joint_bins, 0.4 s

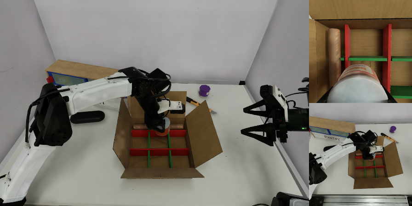R joints -11 54 58 -70 -63 -66, 192 -281 283, 34 84 -42, -93 36 -4, 83. L joints -52 135 128 -63 12 35, 310 -45 122, 6 -39 -92, -100 -4 -5, 59. Camera -183 -18 678, 74 0 -67, 2 -100 2

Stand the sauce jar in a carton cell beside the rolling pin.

128 127 129 127 128 127 225 128 128 119 132 128 129 51
